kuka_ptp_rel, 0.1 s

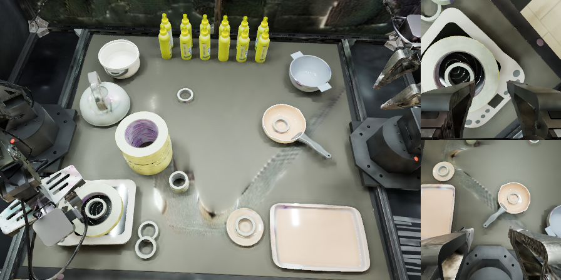R joints 2 -62 40 -2 82 1, -3 -323 267, -2 51 -86, 100 4 0, 43. L joints -54 -14 44 1 49 -8, -222 294 95, -16 -14 -98, -72 69 2, 37. Camera -368 2 730, 48 0 -88, 4 -100 2

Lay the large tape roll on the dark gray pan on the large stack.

R: GRIP(43.7)
L: PTP_REL {A1 -0.39, A2 2.15, A3 1.49, A4 0.71, A5 -2.75, A6 -0.99}
L: GRIP(32.8)
